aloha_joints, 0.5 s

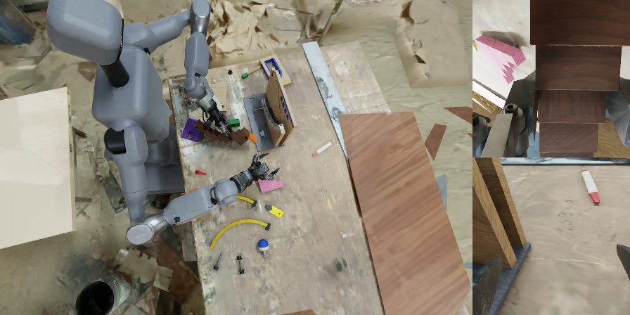R joints -59 26 29 108 61 -32 -14, 579 -279 132, 77 47 -43, 50 -87 -4, 83. L joints -21 -57 72 -129 48 15 49, 392 -117 80, 50 -60 -63, 25 79 -55, 41. Camera 379 -507 1088, 3 26 -96, 100 -8 1
[-0.372, -0.995, 1.256, -2.254, 0.837, 0.255, 0.856, 0.47, -1.023, 0.456, 0.505, 1.878, 1.067, -0.567, -0.240, 0.94]

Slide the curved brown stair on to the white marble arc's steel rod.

[-0.372, -0.995, 1.256, -2.254, 0.837, 0.255, 0.856, 0.00, -1.203, 0.273, 0.575, 1.947, 1.253, -0.538, -0.311, 0.94]
